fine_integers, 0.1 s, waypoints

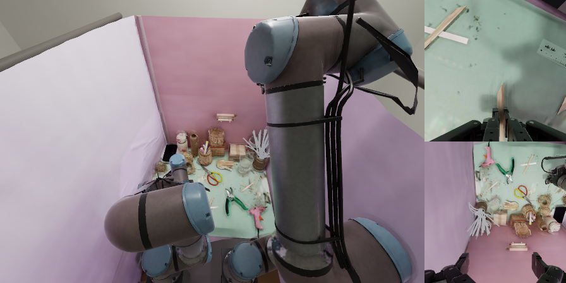R 370 -237 720, 46 -2 -89, 3 100 -1, 88. L 370 134 41, 1 0 -100, -37 93 0, 9. Camera -127 -34 987, 70 0 -71, 2 -100 1
37029,-23688,71988,339,26617,-262,8753,36950,13441,4127,-5943,30790,-54,855

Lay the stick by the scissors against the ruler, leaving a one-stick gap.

37026,-23691,71991,340,26616,-261,8760,32890,19012,4069,-832,31421,-46,0
